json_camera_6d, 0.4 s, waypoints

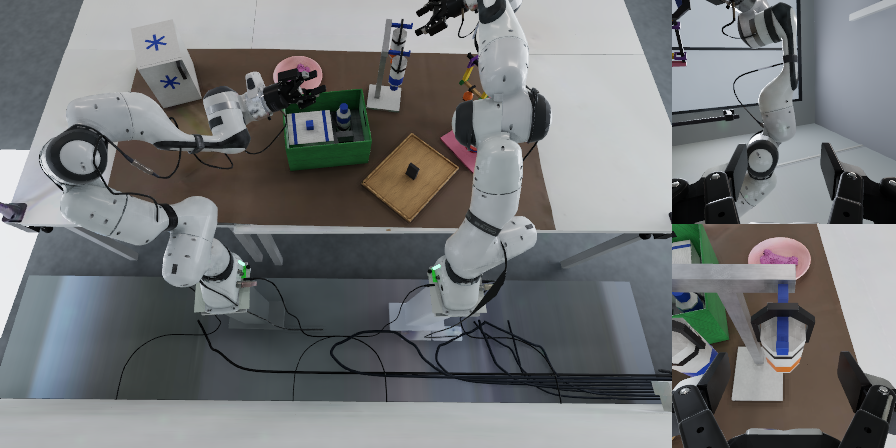R 267 -662 1201, -76 13 63, 13 -93 35, 84. L -48 -404 1032, 93 -21 -31, -37 -30 -88, 61. Camera 1193, 1 -36 -93
{"right": {"position": [0.267, -0.662, 1.201], "rotation": [-0.634, -0.353, -0.688, 0.131, -0.926, 0.355], "gripper": 0.084}, "left": {"position": [-0.048, -0.404, 1.032], "rotation": [-0.098, -0.931, 0.352, -0.366, -0.296, -0.883], "gripper": 0.061}}

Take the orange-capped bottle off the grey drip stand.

{"right": {"position": [0.221, -0.652, 1.237], "rotation": [-0.632, -0.354, -0.689, 0.132, -0.926, 0.355], "gripper": 0.084}, "left": {"position": [-0.048, -0.404, 1.032], "rotation": [-0.097, -0.931, 0.352, -0.366, -0.295, -0.883], "gripper": 0.060}}
